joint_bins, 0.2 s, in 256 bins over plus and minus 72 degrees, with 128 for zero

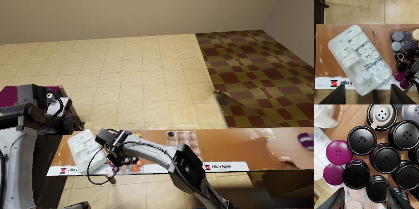R joints 62 130 113 -59 4 10, 247 163 75, 18 19 -97, 78 -63 2, 42. L joints 14 78 98 -83 5 12, 279 327 305, 46 1 -89, 0 -100 -1, 43. Camera -53 -2 815, 65 -3 -76, -3 -100 1

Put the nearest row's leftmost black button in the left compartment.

128 128 128 128 128 128 110 128 128 128 128 128 128 110
